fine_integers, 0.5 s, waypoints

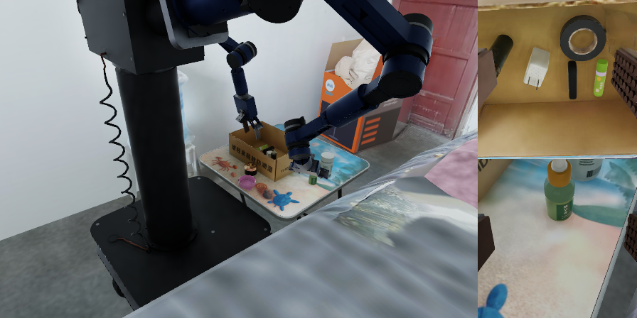R 428 -222 98, 66 34 -67, 45 -89 -1, 73. L 407 73 152, 26 -4 -97, 6 100 -2, 65. Camera -423 -823 786, 55 65 -53, 76 -65 0
42755,-22159,9836,-26347,-6174,-11708,7329,40725,7348,15205,866,28781,-428,6461

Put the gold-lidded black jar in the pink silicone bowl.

42731,-21856,9865,-26314,-6167,-11695,7540,38705,5609,16852,1340,28711,-266,7180
